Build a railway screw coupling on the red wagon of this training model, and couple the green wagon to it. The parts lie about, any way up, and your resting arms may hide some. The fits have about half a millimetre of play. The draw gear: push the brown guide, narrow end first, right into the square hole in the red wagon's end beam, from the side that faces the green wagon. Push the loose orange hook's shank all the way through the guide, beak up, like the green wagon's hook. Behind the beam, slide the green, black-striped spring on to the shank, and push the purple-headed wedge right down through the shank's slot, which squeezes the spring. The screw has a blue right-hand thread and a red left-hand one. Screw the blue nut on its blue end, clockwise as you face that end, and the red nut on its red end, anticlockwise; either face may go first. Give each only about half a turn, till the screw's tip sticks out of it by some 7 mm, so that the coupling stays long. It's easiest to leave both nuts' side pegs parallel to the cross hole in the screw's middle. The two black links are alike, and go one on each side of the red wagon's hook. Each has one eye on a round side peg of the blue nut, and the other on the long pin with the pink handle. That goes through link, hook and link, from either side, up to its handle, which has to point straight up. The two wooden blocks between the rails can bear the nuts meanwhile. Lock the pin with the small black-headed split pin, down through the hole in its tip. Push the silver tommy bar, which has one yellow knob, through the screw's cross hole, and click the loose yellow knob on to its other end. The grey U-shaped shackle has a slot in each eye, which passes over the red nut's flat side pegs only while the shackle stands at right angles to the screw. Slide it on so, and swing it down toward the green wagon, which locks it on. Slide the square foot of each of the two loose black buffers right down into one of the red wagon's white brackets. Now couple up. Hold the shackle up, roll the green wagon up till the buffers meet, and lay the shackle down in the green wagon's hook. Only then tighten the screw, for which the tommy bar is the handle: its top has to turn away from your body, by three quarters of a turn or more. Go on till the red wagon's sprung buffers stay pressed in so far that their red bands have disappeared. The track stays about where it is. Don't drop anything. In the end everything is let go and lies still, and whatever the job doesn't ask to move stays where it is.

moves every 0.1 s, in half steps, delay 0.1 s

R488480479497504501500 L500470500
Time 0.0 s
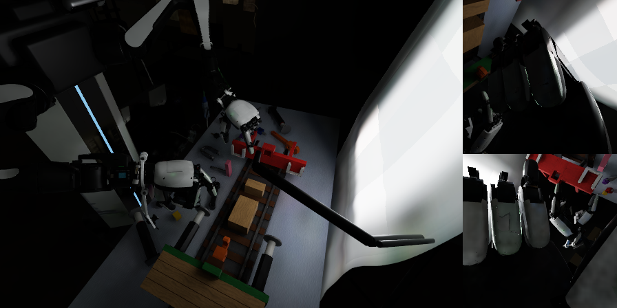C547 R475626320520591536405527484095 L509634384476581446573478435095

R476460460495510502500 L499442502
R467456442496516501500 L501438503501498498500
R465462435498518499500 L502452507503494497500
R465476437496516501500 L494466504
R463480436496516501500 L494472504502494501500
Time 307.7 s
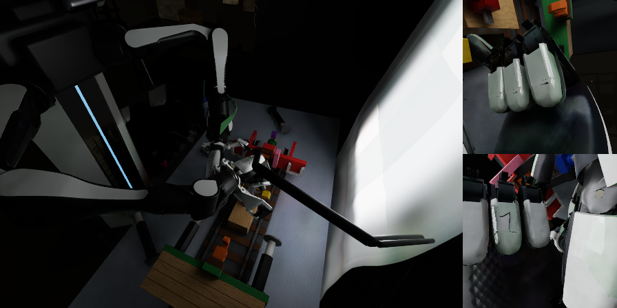C547 R521635330511599509455513411027 L508654351536589470456488411018

R443478434500522500500 L508488501511500517490
R442478435500522500500 L507488498511500517490
R442480435500522500500 L511490498510500514490
R442480435500522500500 L509494499506500506490
R442480435500522500500 L509498499
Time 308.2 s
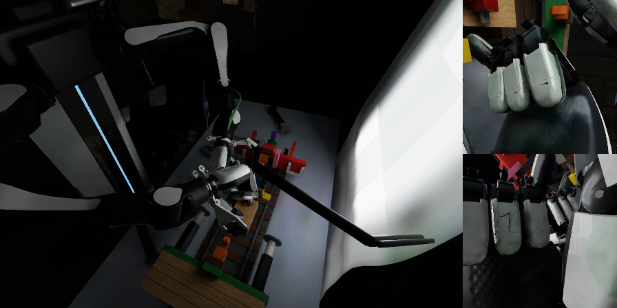C547 R508629315513599507440513421027 L508652351520596479457489410018

R441478437501522498500
R441478439501524498500
R439480439498524499500
R439480439498524499500
R440480441500526500500
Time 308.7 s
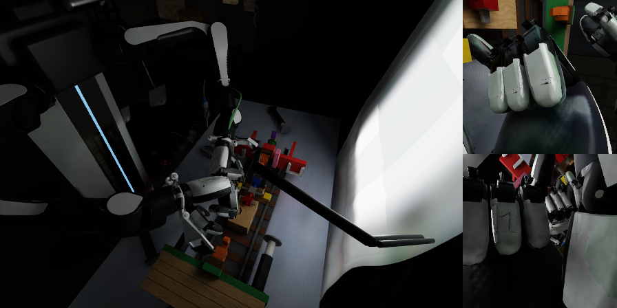C547 R495624303515599505427515433027 L509652351520596479457489410018

R438480441500526500500
R437480442500526500500
R437480442500528500500
R437480442501528498500
R438482447501528498500
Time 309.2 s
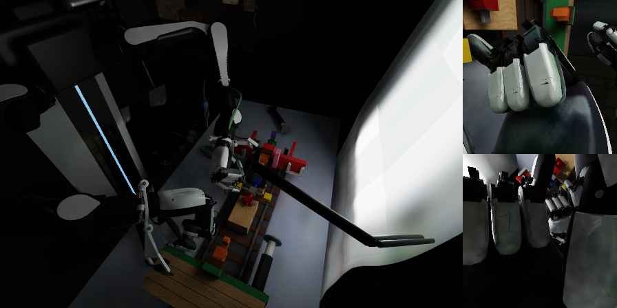C547 R482619290517598504415517451027 L509652351520596479457490410018

R434484447499530502500
R432484447499532502500
R442484454498526499500
R443486457501528498500
R440486458501530498500
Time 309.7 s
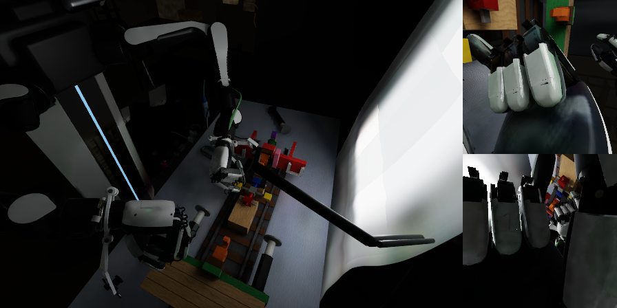C547 R469615280518598501406517472027 L509652351520596479457490410018

R445490464500528500500
R451492470500524500500
R459494477501520498500
R464494481499518497500
R464494481499520497500
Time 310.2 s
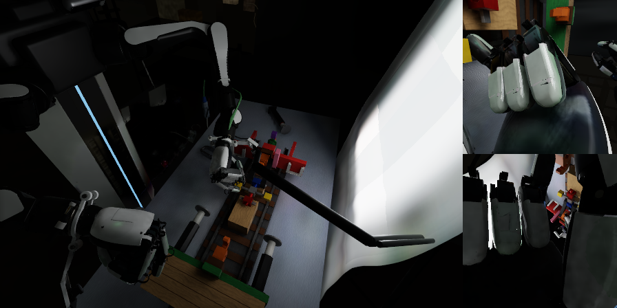C547 R459613273517598498402517489027 L509652351520596479457490410018

R463494483501522496500
R458492481503526499500
R470494488500518500500
R485496495498508499500
hold
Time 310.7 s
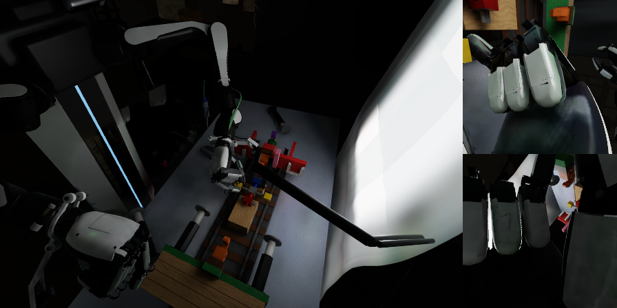C547 R451612268517598495402517506027 L509652351520596479457490410018

R501500504
R501502504
hold
hold
hold
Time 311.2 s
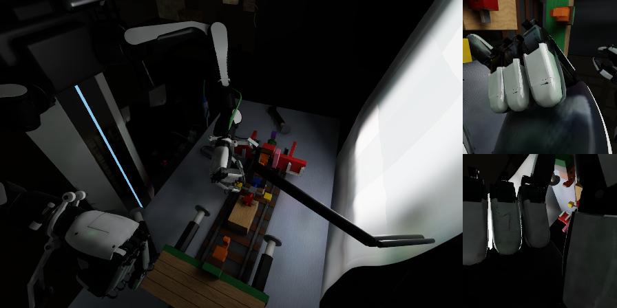C547 R451612269517598495402517506027 L509652351520596479457490410018

hold
R490500499500506500500 L496506499493500489490
R478500497501514498500 L491512497486500478490
R463500491501526498500 L484520503487500476490
R453498488499532497500 L484520503486500478490
R465498490497522497500 L487516502491500489490
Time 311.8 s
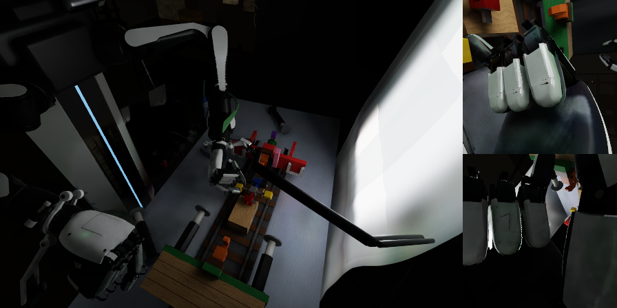C547 R447612269517598495403517518027 L509653351538588471455490411018

R468500493496516499500 L489510502
R467504491496516499500 L492500499
R467502491496518501500 L492498499
R470502490495514502500 L492498499499500504490
R480502495497508501500 L494498500
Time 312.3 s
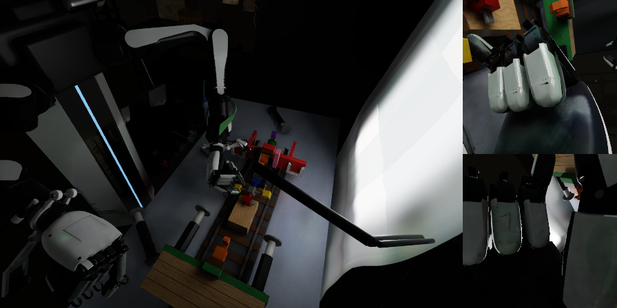C547 R440612267518598492408520534027 L508655351541586470455490411018

R489502496 L497494501506500515490
R493502495 L499488502512500525490
R495500496 L504488501509500516490
R497500497 L508486501508500513490
L503486499511500523490
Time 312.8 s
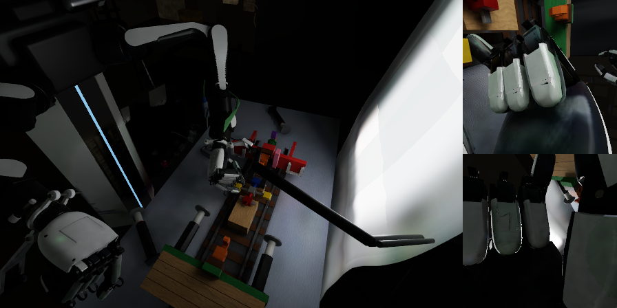C547 R439612267517598491408519535027 L508653351528593475457489410018

L504488499508500513490
L504494499
hold
hold
hold
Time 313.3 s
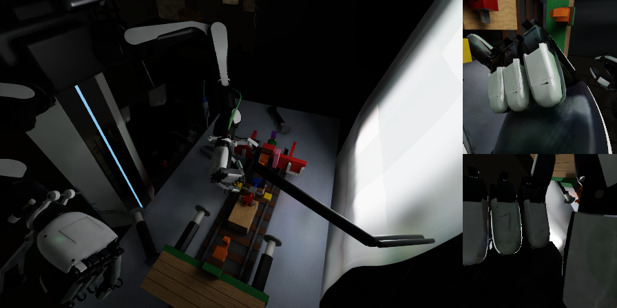C547 R438612267517598491408519535027 L509652351520596480458490410018

L498500499497500501521
L498500499497500501521
L498500499500500500516
L496500499500500500511
L494500498499500502508
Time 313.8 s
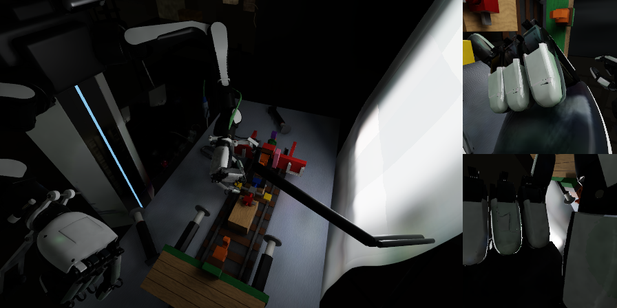C547 R438612267517598491408519535027 L509652351521595479458490410027

L496500499499500502506
L496500499500500500505
L498500499500500500505
hold
hold
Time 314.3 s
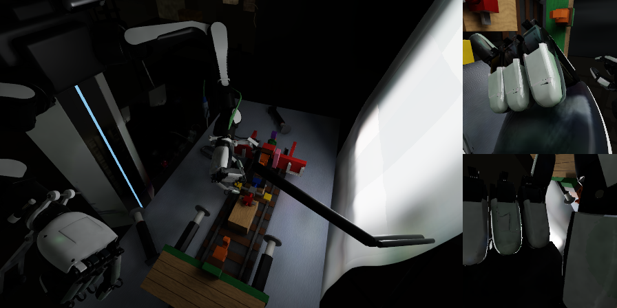C547 R438612267517598491408519535027 L509652351521595479458490410030

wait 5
L492488504
L487476508
L483466511
L485464514
L492476510
L498490506
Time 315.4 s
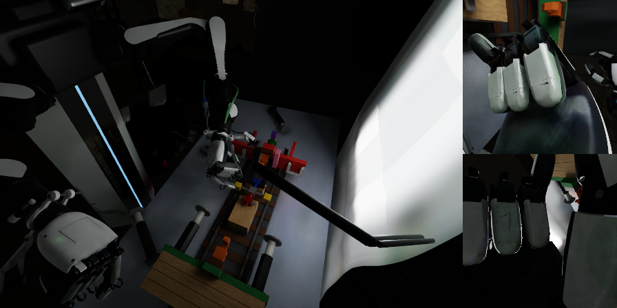C547 R438612267517598491408519535027 L505646353520596479458489410030

L503498503
hold
hold
R493520508502494513520 L517486512504486506518
R485540518504486527520 L532474524509474511518
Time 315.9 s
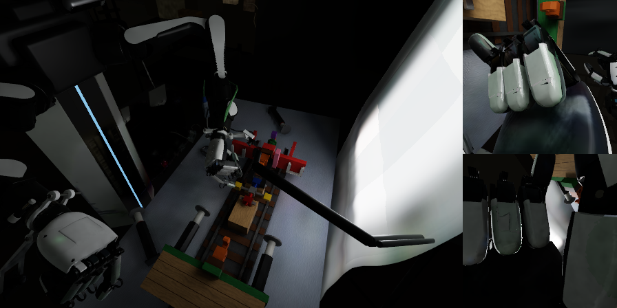C547 R438612267515598491408517535031 L506645354519596481461490408034

R484552528506482532516 L517450523508468513514
R483554532506480532510 L495436521508468513509
R482552534506478532508 L479426518502468511506
R479552535508476532506 L485422518498468506505
R479548537509476529505 L512442534497466508505
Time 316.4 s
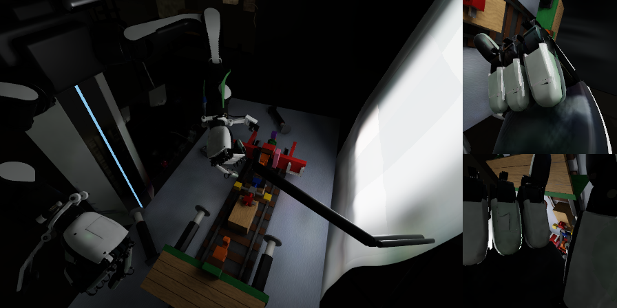C547 R434623274493600495402494520042 L506633358511599490487492401043

R481544538510478527505 L539460547497464508500
R486530523506486519505 L538478538501474504500
R488526521507486515505 L542486544502478501500
R489526526507484515505 L544488549499476504500
R486528529507484517505 L549486555499474504500
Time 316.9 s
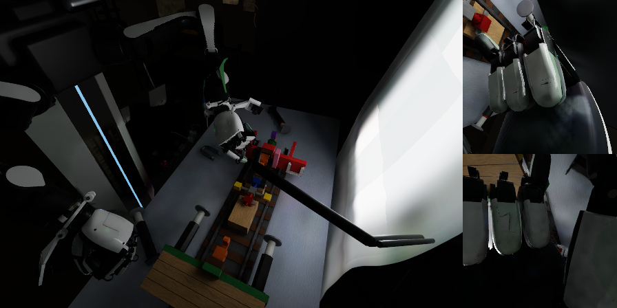C547 R430632281476597499403476504043 L512626367507599491510491401044

R487530531509482516505 L550488564500476500500
R486528533511480517500 L549492568502476501500
R486528533510480514500 L547496571502478501500
R486526533511482512500 L543496572501480503500
R488526536513480511500 L542498576501480503500
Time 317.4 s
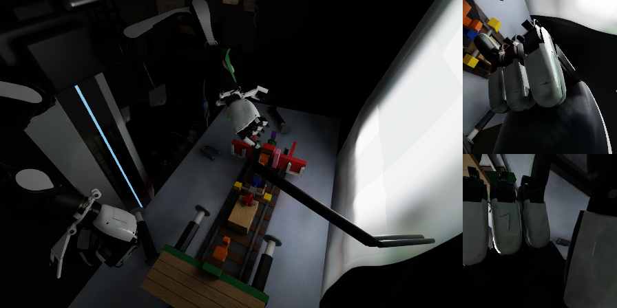C547 R427638289464593501407465487043 L522624381506600493528491405044

R488526536513480511500 L540498575501480503500
R489526538514480509500 L536498578501482503500
R488526542515480505500 L532496579501482503500
R489524543515480505500 L532496579501482503500
R489524545518482504500 L532494579501482503500
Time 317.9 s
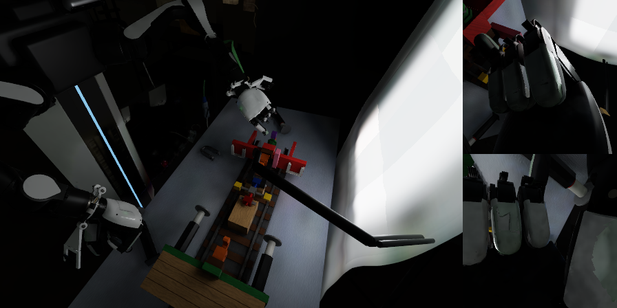C547 R425643298457590503415460467043 L530624398505600494542493409044

R491524545518482502500 L532494579504482501500
R489522545518484502500 L532494579504482501500
R493520546520486498500 L530494578504480501500
R501518547519486494500 L529494580506478502500
R500518544519486494500 L528494577505476504500
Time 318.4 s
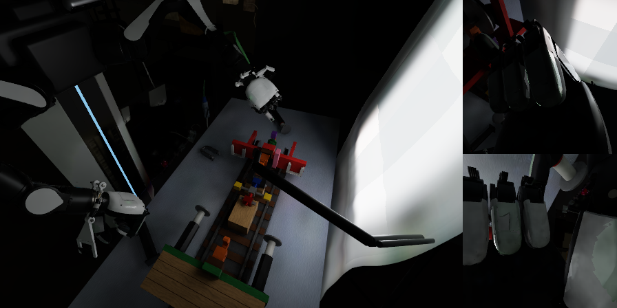C547 R424648309458590510421469447043 L537623417503600497556496418044

R512518544520488486500 L526502577506470506500
R524518542520492477500 L526510577508466507500
R511514529515498488500 L519508549507478505500
R512512508507504486500 L512514538506478506500
R530508493501508473500 L508524539507472511500
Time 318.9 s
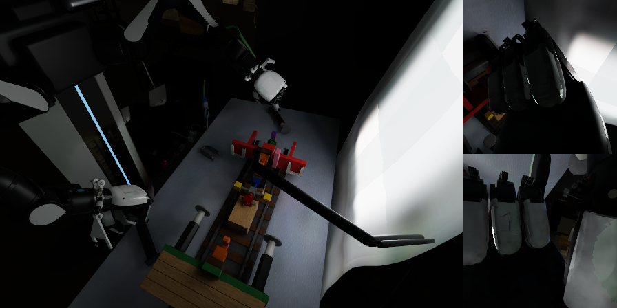C547 R430650316473595517421488440043 L542625432497600502574503433044

R527512482499512472500 L504534537510468514500
R519518475495512477500 L502536532514468515500
R508534484497508490500 L494538523514468515500
R499548496 L489538513511468517500
R497534503 L486538510513470517500
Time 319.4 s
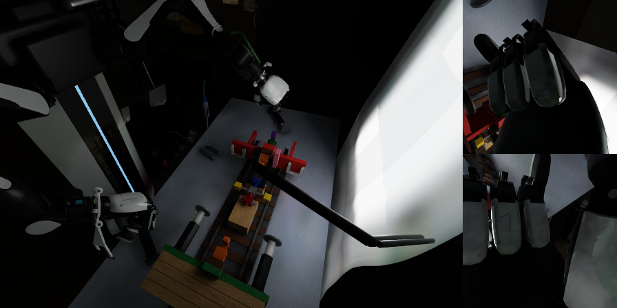C547 R435653311491598515416500446043 L541632440484598509587518455044

R497516503 L484536509513470517500
R499504502 L484532509516470516500
L482530509516470514500
R503500497 L485526512516468510500
R503500497 L488524515516468508500
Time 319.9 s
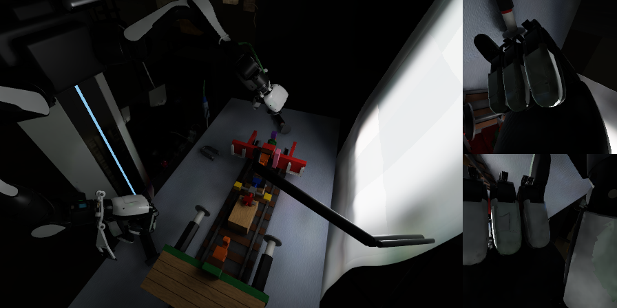C547 R434657312489598516415499447043 L537639444469594514593533483044

L519524519517470500500
L546524520517472489500
L566522517513480481500
L569522513509486480500
L568520511508490482500
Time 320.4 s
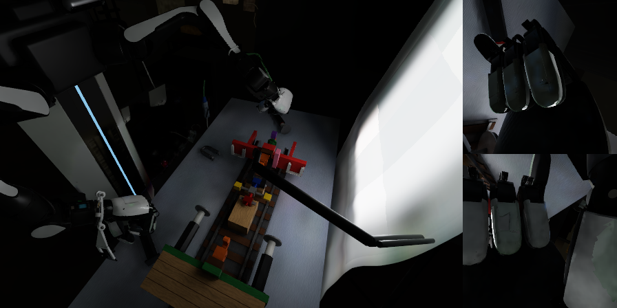C547 R435657312489598516416499446043 L547645449473595516596525511044

L567524515511490481500
L565528514512490479500
L551526511512492483500
L533532507513494486500
L520538505515494488500
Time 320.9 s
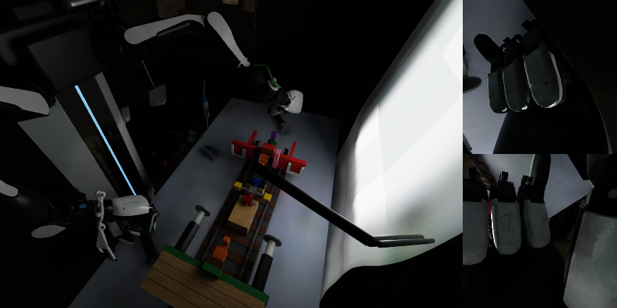C547 R435657312489598516416499446043 L561650454488597523598507521044

L511538506515496493500
L506530500512498496500
L501522503507498498500
L501518504
L499516508
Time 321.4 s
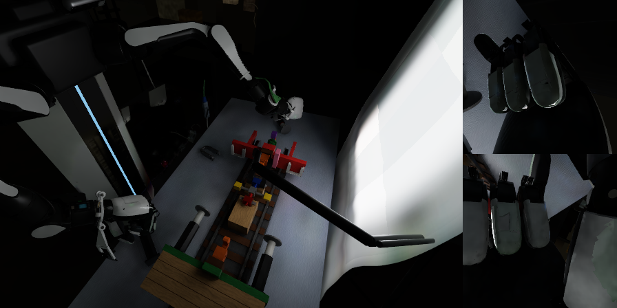C547 R435657312489598516416499446043 L562656455491595530597501524044

L499514510
L497514508
L497514508
L499512504
L499506502
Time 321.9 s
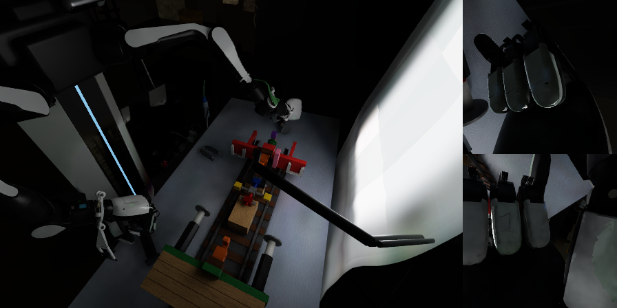C547 R435657312489598516416499446043 L561659457491595531597501525044

hold
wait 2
R501510498 L497508503498502499500
R503518499501502498500 L495514507
R503520499 L495514509501502498500
R499520502 L495512507
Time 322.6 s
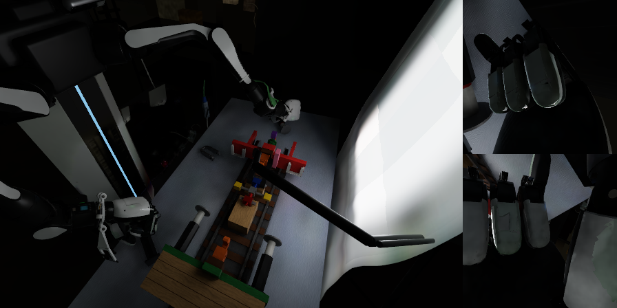C547 R436658311491598515415500447043 L561661458492595530597500524044

R499512502 L497506503
R497512501 L497508503
R498514499 L498510506
R498518499 L497512508
R497512501500500500460 L499508504500502500460
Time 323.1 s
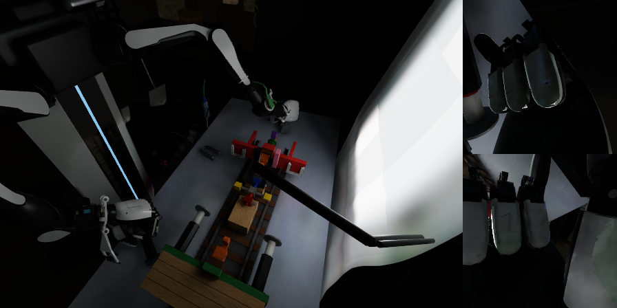C547 R436662311491598516415501447043 L560663460493595530597500524044

R497506501502500501460 L499502502500500500460
R497502501501500503469 L500500500502500501469
R498502499499500502475 L502500501500500500476
R498500499500500500475 L500500500500500500476
R497500501500500500475 L500500500500500500476
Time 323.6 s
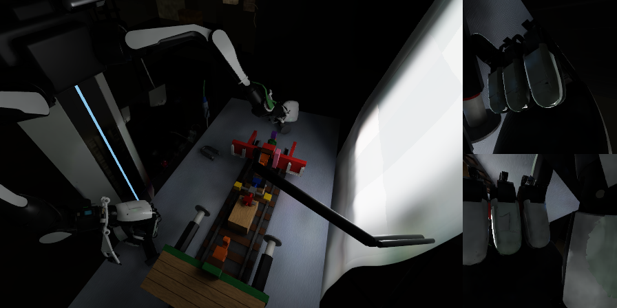C547 R436662311491598516415501447028 L560663460493595530597500523028

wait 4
R499474502502502501490 L504470499
R499448504504504501490 L508440496
R504452499509510499490 L524430481501506498490
R509468493512516496490 L537434473501510496490
R509482493512518496490 L538446464499512496490
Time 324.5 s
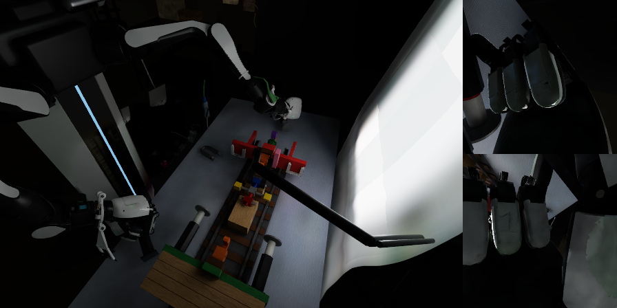C547 R435657313490597523412502452028 L562655456492595531598501519028

R505488498514516496490 L530456451499510497490
R506488502518518498490 L524458443498510499490
R506488502518518498490 L521460440499510497490
R507488505516516497490 L517466434499508497490
R506488506518516498490 L513468432500508500490
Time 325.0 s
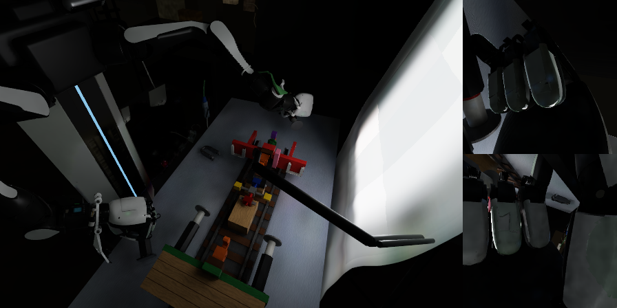C547 R436654312497592539405509470028 L569643443497595532600500510028

R506490506518516498490 L512472428498510499490
R508488507518516496490 L510472427498508499490
R510488508518516496490 L508470429500508500490
R510488508518516498490 L507472431499508497490
R509488510518516498490 L506474428499508497490
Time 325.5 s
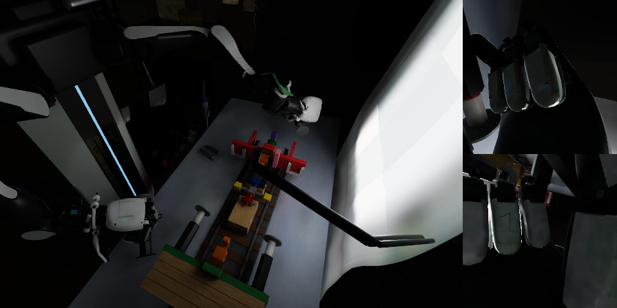C547 R438652313504585553402514486028 L571637426499595531600501502028

R513488513520516496490 L504474427501508498490
R513488513520516496490 L503476425500508500490
R513488513520516496490 L501478422500510500490
R514486513520516496490 L500478422500508500490
R514486513518514496490 L499478423501508498490
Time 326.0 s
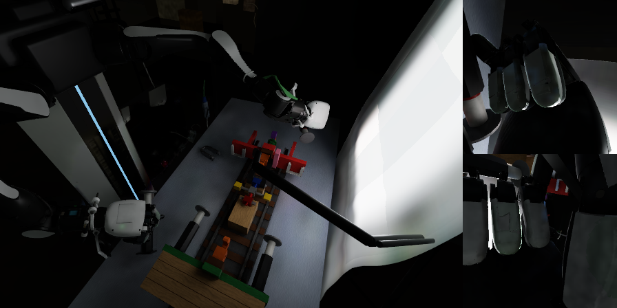C547 R440650315513576564401515502028 L572632411501595532600501496028

R516486516520514496490 L495478422499508497490
R516486516520514496490 L494480420500510500490
R516486516520514496490 L495480422500510500490
R518484517520516496490 L493482421500508500490
R518484517520516496490 L491484421500508500490
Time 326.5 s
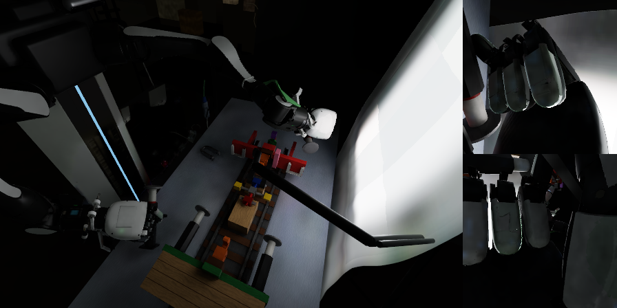C547 R442648318523564573403514518028 L571627394503595532599501489028

R519484519521514495490 L489484420498508499490
R519484519523514495490 L486486417498510499490
R519486519522514497490 L486486417501510498490
R519486519520512496490 L485488421501510498490
R518486521522514497490 L483490420500512500490
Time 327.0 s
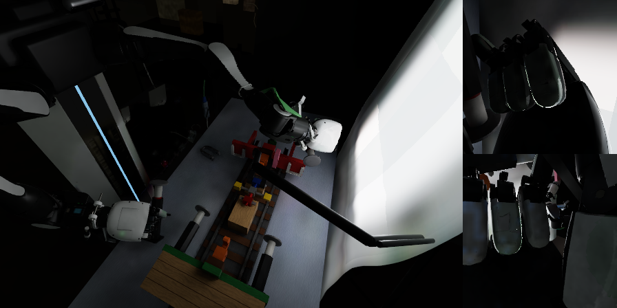C547 R446645321535548580407510535028 L567624375505595532598501482028

R520486522522514497490 L481490419500512500490
R520486522522514497490 L479492421501512498490
R520484522523512495490 L472498421501514498490
R519484524523512495490 L468502421501516498490
R520486522522514497490 L468504428501514498490
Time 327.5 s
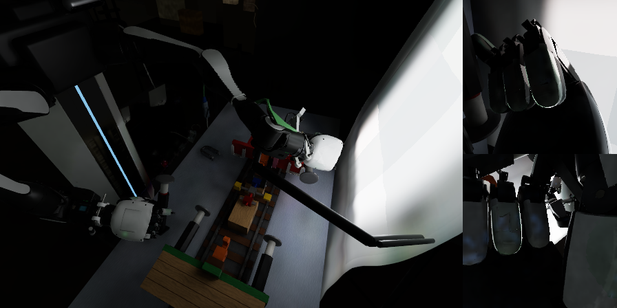C547 R450643325545534582412504547028 L563624359508595531596501473028

R523484525522514497490 L458518443501516498490
R524482527525514496490 L449532459501520498490
R522482527523512495490 L450536472502520501490
R524482529527514496490 L467544493504512501490
R529480531531518496490 L482546504503506499490
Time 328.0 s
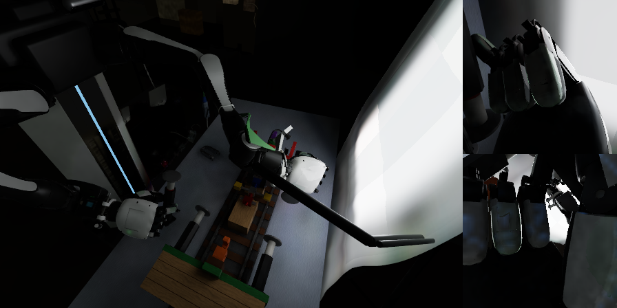C547 R455640329557519580419495558028 L551631347512595529591501459028

R532480536534518495490 L495526509
R535478540536518493490 L502506507
R534478541535518495490 L506492500
R534476541535518495490 L504492499
R536474542535518495490 L504492499
